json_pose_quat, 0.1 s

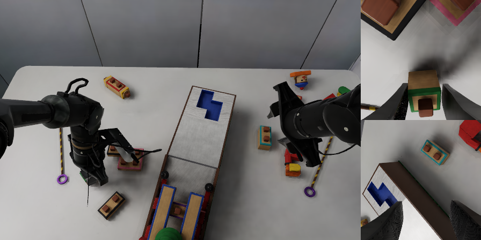R 285 -205 197, 48 9 -87, -80 -37 -48, 50. L 248 246 28, -18 18 -97, -75 -66 1, 34. Camera -35 5 665, 58 1 -81, 1 -100 0
{"right": {"position": [0.285, -0.205, 0.197], "rotation": [0.175, -0.807, 0.534, -0.184], "gripper": 0.050}, "left": {"position": [0.248, 0.246, 0.028], "rotation": [0.048, -0.904, 0.408, 0.119], "gripper": 0.034}}

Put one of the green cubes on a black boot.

{"right": {"gripper": 0.049}, "left": {"position": [0.247, 0.247, 0.030], "rotation": [0.047, -0.906, 0.404, 0.119], "gripper": 0.018}}
